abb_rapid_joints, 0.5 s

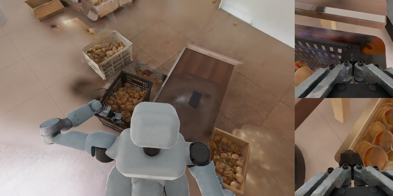R joints -149 70 59 105 21 11 -27, 0 -414 187, 57 13 -81, 23 -97 0, 0. L joints 23 -17 46 -92 -32 -18 59, 301 196 272, -14 -77 -63, -98 18 0, 0. Camera -171 17 1520, 50 2 -86, 7 -100 1
T_ROB_R: MoveAbsJ [-148.9,69.5,58.8,105.4,21.5,11.5,-26.7], vmax, fine, tool0;
T_ROB_R: g_MoveTo 0.0;
T_ROB_L: MoveAbsJ [23.0,-17.0,45.6,-92.5,-32.1,-18.0,58.8], vmax, fine, tool0;
T_ROB_L: g_MoveTo 0.0;

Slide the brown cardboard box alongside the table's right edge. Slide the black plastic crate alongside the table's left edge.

T_ROB_R: MoveAbsJ [-148.7,70.0,56.9,107.8,21.4,11.6,-27.4], vmax, fine, tool0;
T_ROB_L: MoveAbsJ [23.4,-18.4,45.7,-94.4,-32.6,-18.1,58.4], vmax, fine, tool0;
